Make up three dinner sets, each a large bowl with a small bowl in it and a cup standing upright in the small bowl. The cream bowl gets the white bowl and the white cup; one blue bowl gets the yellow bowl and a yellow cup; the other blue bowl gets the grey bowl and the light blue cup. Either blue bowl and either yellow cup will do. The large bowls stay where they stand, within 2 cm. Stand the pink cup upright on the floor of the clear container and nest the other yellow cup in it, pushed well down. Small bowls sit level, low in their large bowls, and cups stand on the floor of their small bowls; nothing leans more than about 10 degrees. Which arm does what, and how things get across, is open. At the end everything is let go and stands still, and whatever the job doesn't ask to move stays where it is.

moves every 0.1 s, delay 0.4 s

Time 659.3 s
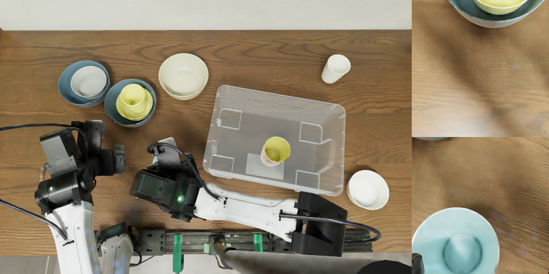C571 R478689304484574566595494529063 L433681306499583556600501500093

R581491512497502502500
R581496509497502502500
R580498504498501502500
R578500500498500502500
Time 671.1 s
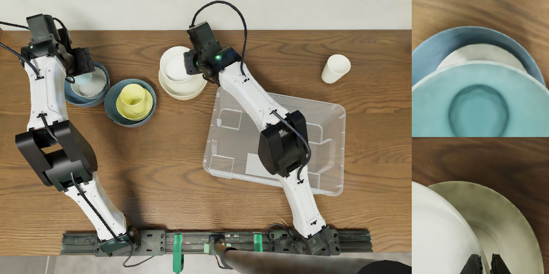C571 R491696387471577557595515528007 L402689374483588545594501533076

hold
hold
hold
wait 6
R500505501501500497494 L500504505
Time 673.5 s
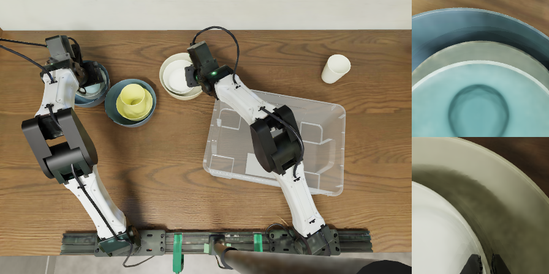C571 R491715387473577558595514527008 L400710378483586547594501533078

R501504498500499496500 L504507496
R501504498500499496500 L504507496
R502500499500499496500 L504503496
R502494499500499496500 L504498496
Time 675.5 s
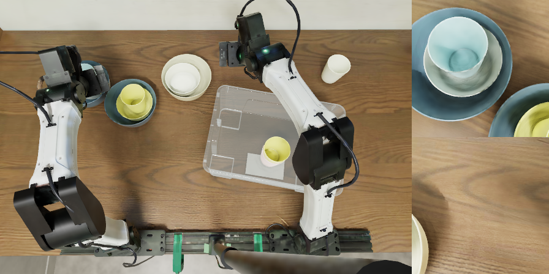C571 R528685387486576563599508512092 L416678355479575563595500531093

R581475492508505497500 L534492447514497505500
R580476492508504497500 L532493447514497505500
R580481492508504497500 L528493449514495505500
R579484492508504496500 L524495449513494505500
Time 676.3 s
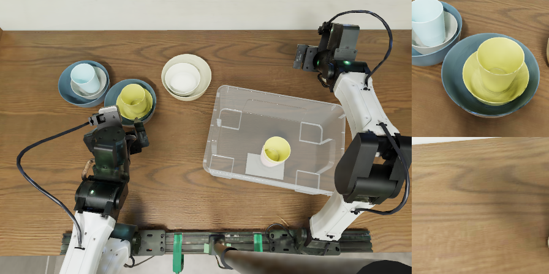C571 R585686383504572570600503491092 L445674321480551583597500524093

R520518496 L494492482510489501500
R510519496500498499500 L493491487510490499500
R504508498 L492492492508492499500
R503500499 L493493496506494499500
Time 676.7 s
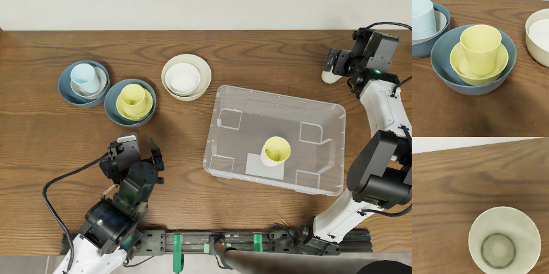C571 R607686382511566574599501484092 L454674308479544587598502522093

R504496499 L493494497504496500500
R504496499 L495496497503497501500
R504496499 L496496497502498501500
R504496499 L496497498
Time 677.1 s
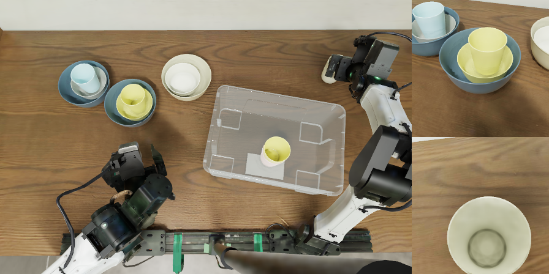C571 R610692381511567574599501485092 L454673304474539588596501528093

R504496499 L497497498
R504497499 L497497498
R502497499 L497497498
R501498499 L497497498
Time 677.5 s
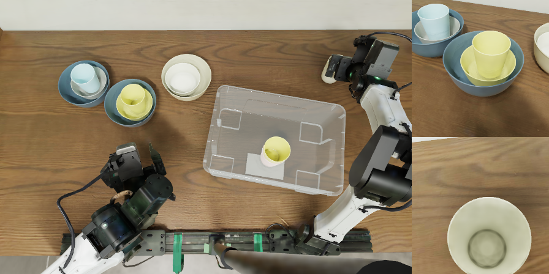C571 R610692381511567574599501485092 L453673304473538588595499530093

R500498499 L497497498
R500497499 L497497498
R500497499 L498497499
R500497499 L499497499
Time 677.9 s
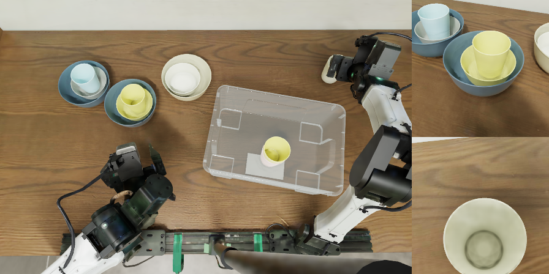C571 R611692381511566574599500486092 L453673304473538588595499530093

R500496500 L499498499
R501496500 L499498499
R501496500 L500498499
R501496500 L500498499
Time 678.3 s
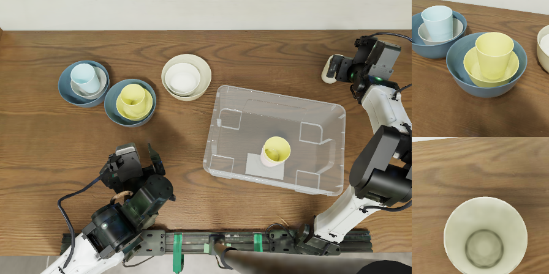C571 R611692381510566574599500486092 L452673304471537588595500531093

R501496500
R501496500
R501496500
R500496500 L499498500
R500496500 L500498500
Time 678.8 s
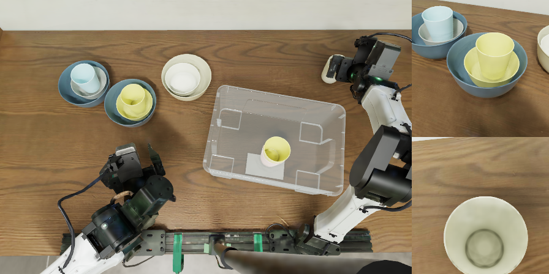C571 R611693381510566574599500486092 L452673304471537588595500531093

R500496500
R500496500
R500496500
R496501503
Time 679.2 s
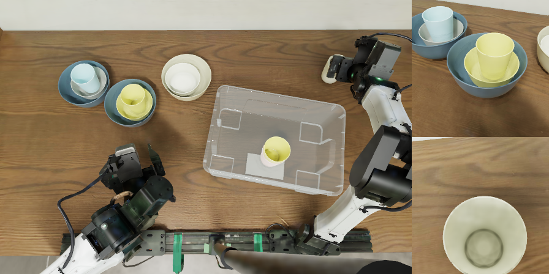C571 R611693381510566574599500486092 L452673304471537588595500531093

R493505505
R492520511
R494538514
R493551516496501502500
R492556515495501502500
R494545513496501502500
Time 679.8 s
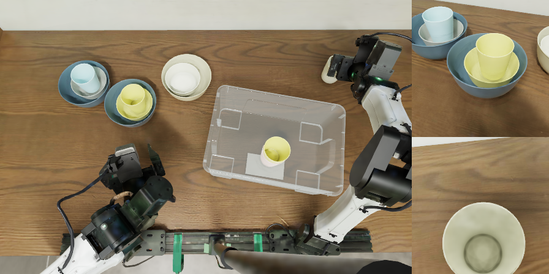C571 R612691382511564576599500486092 L452673304471537588595500531093

R495533512
R496521511
R496512511
R496504511501501500465
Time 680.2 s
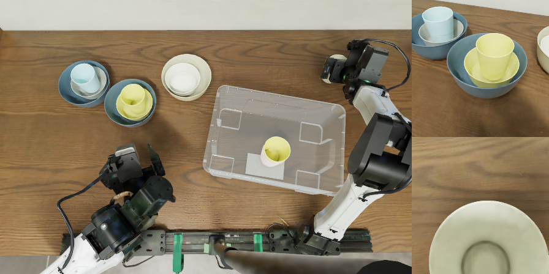C571 R611704387510565575599500487092 L452673304471537588595500531093

R496500510501501500465
R496499510501502500483
R496500509501502500485
R496500509501501500485
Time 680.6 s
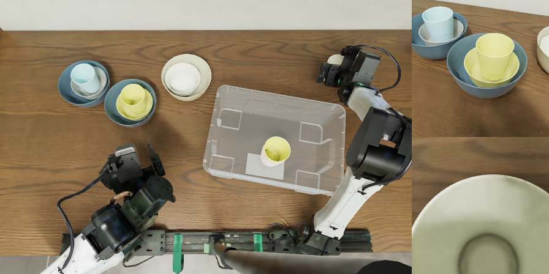C571 R611712387510567574599500487084 L452673304471537588595500531093

R496500509501501500485
R496491511
R497482513
R491459513501499500490
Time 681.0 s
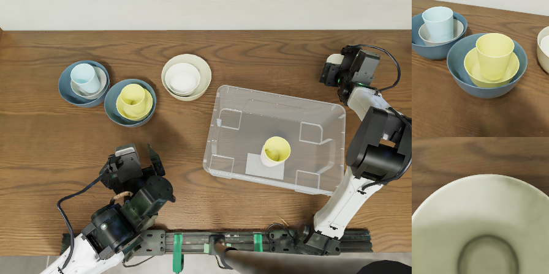C571 R611712388510567574599500487073 L452673304471537588595500531093

R485438513502497500490
R466420515505493499490
R451403519509490498490
R433406519510488498490
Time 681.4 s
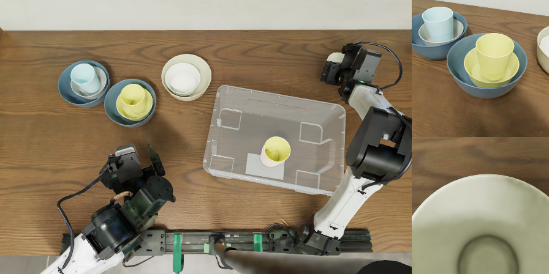C571 R611710388509568573599501487073 L452672304471537588595500531093

R423420516509487498490
R416444511506487499490
R414460508505488500490
R414470503504489500490
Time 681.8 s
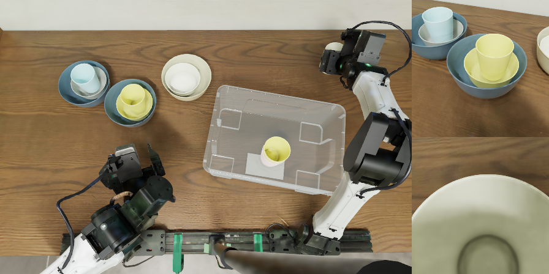C571 R602694390504571570600501493073 L452672304471537588595500531093

R414474500504489500490
R415473496505490501490
R415473493506490501490
R416474489505490501490
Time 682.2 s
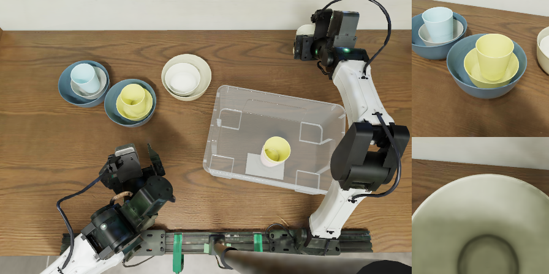C571 R574682393491569572599501512073 L452672304471537588595500531093

R416473486505490501490
R417473482506490502490
R418475479505491502490
R419479476504491502490
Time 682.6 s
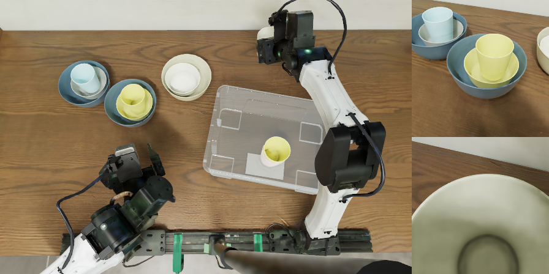C571 R545682391480570569596501528073 L452672304471537588595500531093

R419481475504491502490
R425490475504491502490
R429502475502492502490
R449518483501495501490
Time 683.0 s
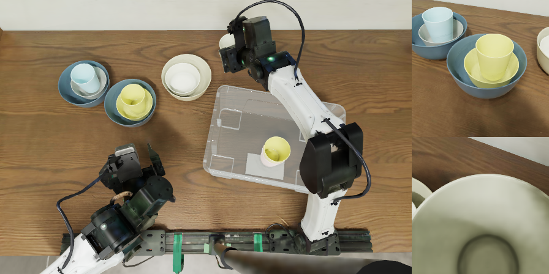C571 R516681384469569565590500543073 L452672304471537588595500531093

R465532490500498500490
R484534496
R496535497496503498490
R498526497497503498490
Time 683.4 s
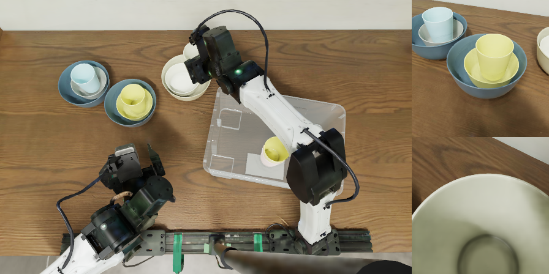C571 R492678374458565563583500556073 L452672304471537588595500531093

R497516498498502499490
R496511498
R496510498
R496510498
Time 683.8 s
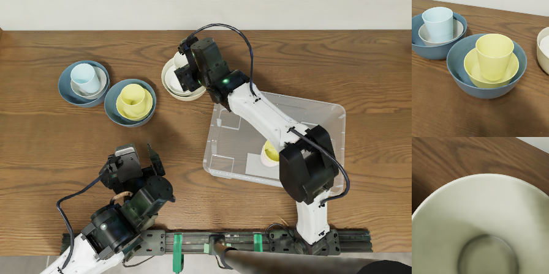C571 R486684373456565563582500558073 L452672304471537588595500531093

R496510498
R496510498
R496509498
R496509498
R496509498
R496508498
R496508498
R496508498
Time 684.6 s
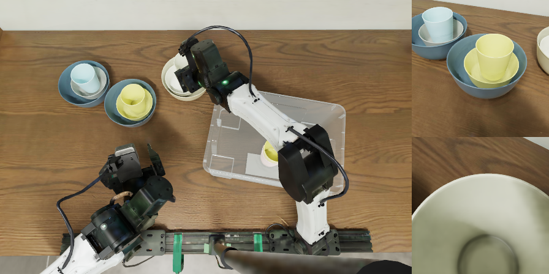C571 R486686373457565563582500557073 L452672304471537588595500531093

R496508498
R496508498
R497507498
R498504499
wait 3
R495502506
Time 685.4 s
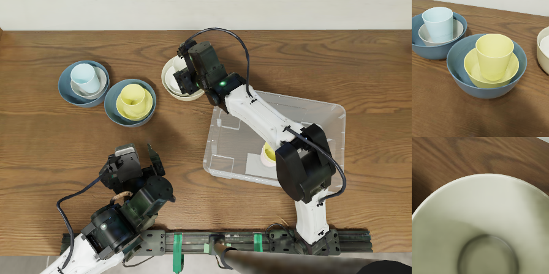C571 R485688373457566562582500557073 L452672304471537588595500531093

R490503513
R486515520
R484522523
R489530517
R494535510
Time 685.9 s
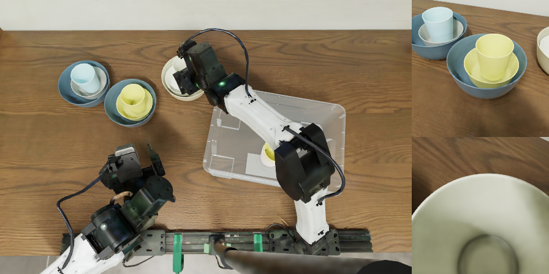C571 R485689373458566562583500556073 L452672304471537588595500531093

R498530503
R501532499
R502526498
R501519498
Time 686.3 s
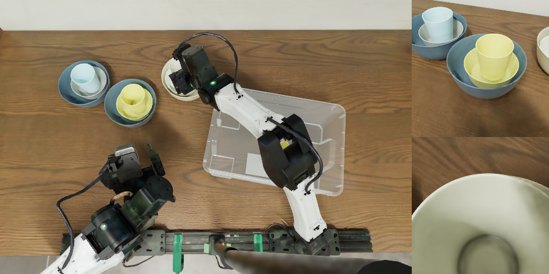C571 R481701379458566562583500556073 L452672304471537588595500531093

R501509499499500499521
R501508499499500499521
R501507498499500499514
R501505499
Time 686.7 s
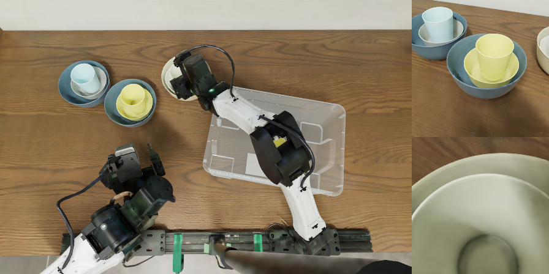C571 R481709380457565563583500556073 L452672304471537588595500531093

R501504499
R501503499
R501498499
R501492499
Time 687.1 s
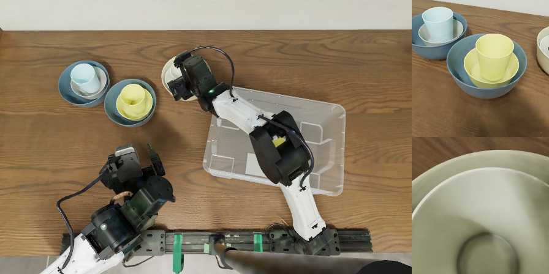C571 R481710380458565563583500556092 L452672304471537588595500531093

R500474500
R499456502
R505429499504503502500
R511408495508506505500
R528400484512511507500
R543407472513514508500
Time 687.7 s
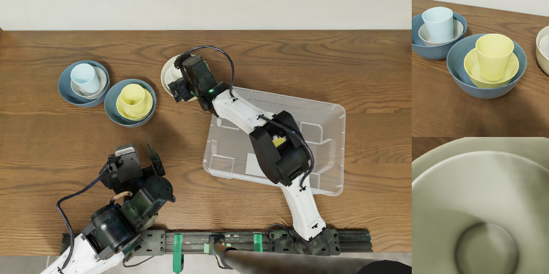C571 R482711378460569560583500556092 L452672304471537588595500531093

R558434461511516506500
R564456457509518505500
R569473456508519503500
R571478456508520503500
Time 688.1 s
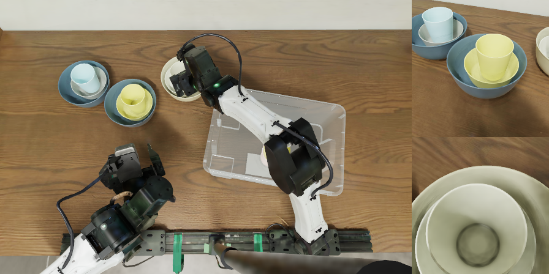C571 R487693374462566565586499551092 L452672304471537588595500531093

R573480456509520503500
R573481456510520504500
R575483457511521503500
R576486458510521502500
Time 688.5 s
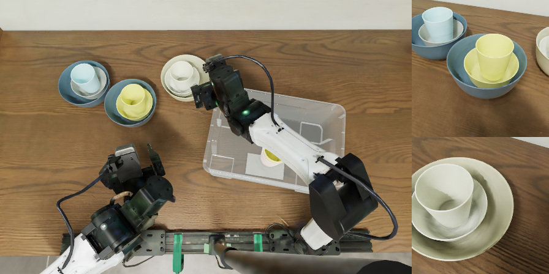C571 R505682358471559575593499537092 L452672304471537588595500531093

R575487457510521502500
R575488457510521502500
R575491455510521501500
R574492455509521500500
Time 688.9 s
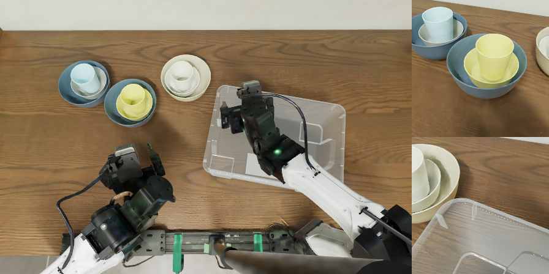C571 R527680341484552584598499520092 L452672304471537588595500531093

R569493458509519499500
R564493461509518499500
R553495467507515499500
R544495473506512498500
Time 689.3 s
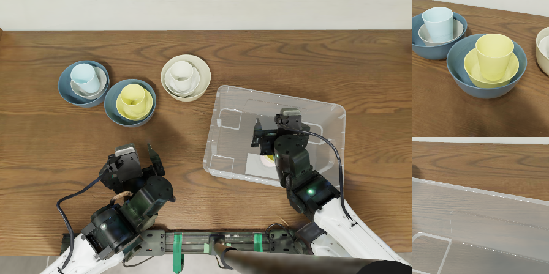C571 R549678325500543590600499500092 L452672304471537588595500531093

R530497482504508498500
R520498487502505497500
R509500492
R504500496
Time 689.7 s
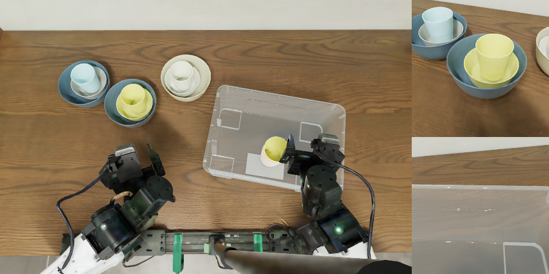C571 R569676312517535592598502482092 L452672304471537588595500531093

R503501497
R503501498
R503501498
R502500498
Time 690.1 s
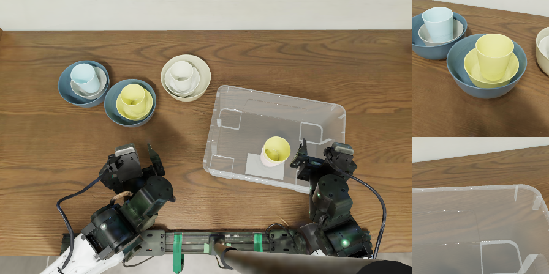C571 R575675309523532592597502475092 L452672304471537588595500531093

R502500498
R502500498
R502500498
R502500498
R502500498
R502500498
R502500498
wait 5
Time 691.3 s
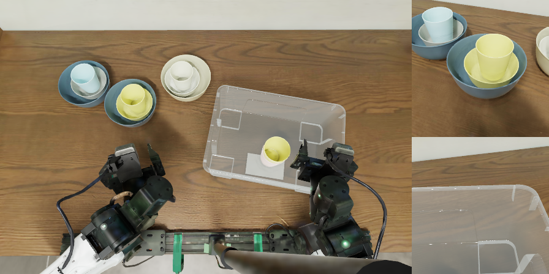C571 R575675308523532592597500475092 L452672304471537588595500531093

hold
hold
hold
hold
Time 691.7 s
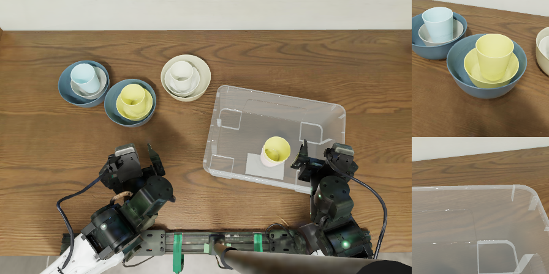C571 R576675308523532592597500475092 L452672304471537588595500531093

hold
hold
hold
hold
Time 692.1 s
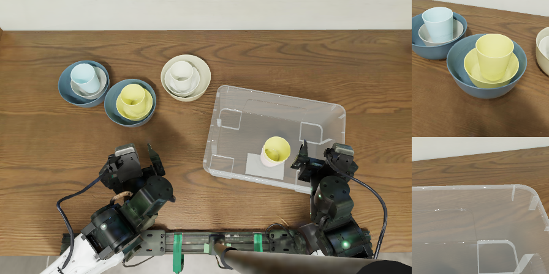C571 R575675308523532592597500476092 L452672304471537588595500531093

hold
hold
hold
hold
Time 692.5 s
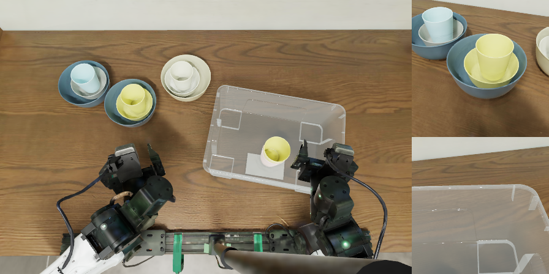C571 R575675308523532592597500476092 L452672304471537588595500531093

done
